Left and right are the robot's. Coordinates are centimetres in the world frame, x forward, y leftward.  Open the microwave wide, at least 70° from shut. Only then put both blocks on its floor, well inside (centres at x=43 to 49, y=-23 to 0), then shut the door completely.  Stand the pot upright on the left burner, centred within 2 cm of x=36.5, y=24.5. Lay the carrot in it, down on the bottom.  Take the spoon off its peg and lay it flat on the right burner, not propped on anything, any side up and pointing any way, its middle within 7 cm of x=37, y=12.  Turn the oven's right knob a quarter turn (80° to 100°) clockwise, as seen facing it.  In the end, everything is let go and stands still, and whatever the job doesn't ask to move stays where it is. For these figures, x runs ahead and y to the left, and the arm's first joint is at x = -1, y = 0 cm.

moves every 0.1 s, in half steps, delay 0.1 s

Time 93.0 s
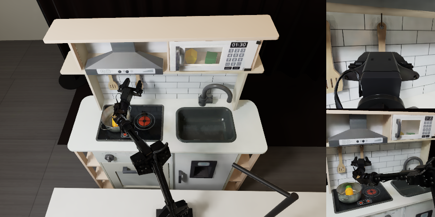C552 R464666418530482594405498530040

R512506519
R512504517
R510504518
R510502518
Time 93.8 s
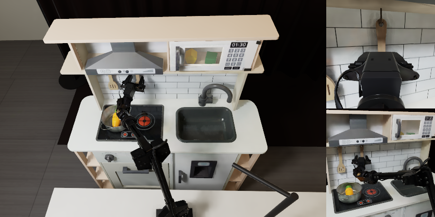C552 R466666423530482593405498531040

R506502504
R503500503
R503500501
hold
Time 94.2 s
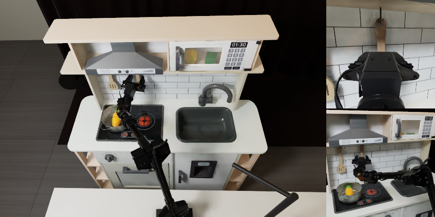C552 R466667424530482594405498531040

hold
R503502501500500500466
R503502501500500500466
R503502501499500498479
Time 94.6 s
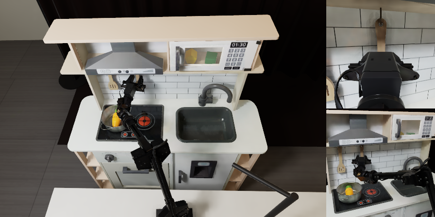C552 R466666424530482594405498530021

R502502499499500498492
R502502499500500500492
R500502500498500501492
R494496492488500503490
R489490485481500506490
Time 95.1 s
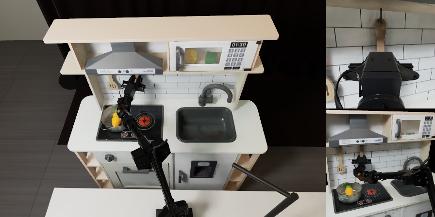C552 R466666424530482594405499531015

R485486476471498513490
R487482471467498514490
R486480467467498514490
R487480466470498515490
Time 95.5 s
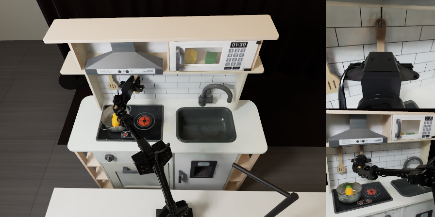C552 R465666420532505595405500532015

R487484464473498514490
R483482461477498512490
R484486459479500511490
R485490456480498509490
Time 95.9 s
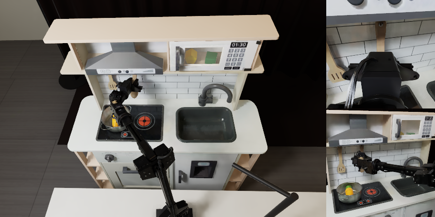C552 R464664416530525592405500531015

R493504453474496509490
R502514454468494507490
R509526455466492506490
R516526456464492507490
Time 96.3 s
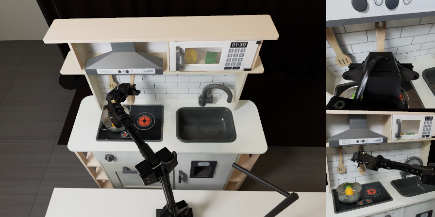C552 R462666408524543587403501526015

R520530465463492505490
R523534473465492504490
R528542479465492504490
R529544481463492505490
